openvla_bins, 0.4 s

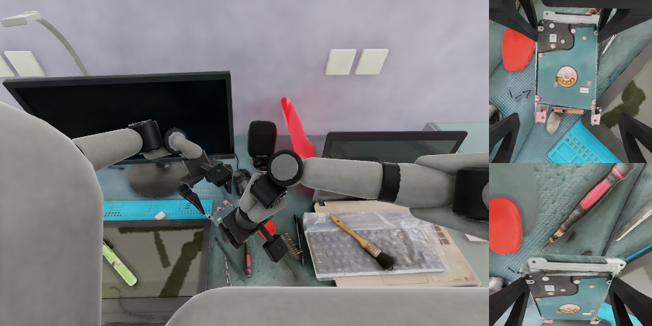R -8 168 610, -18 54 83, -73 49 -48, 68. L -76 96 631, 36 86 37, -71 50 -49, 88. Base. Camera 630, 0 -70 -72

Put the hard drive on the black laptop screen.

126 129 127 127 125 125 77 128 128 128 128 128 128 254 128 128 128
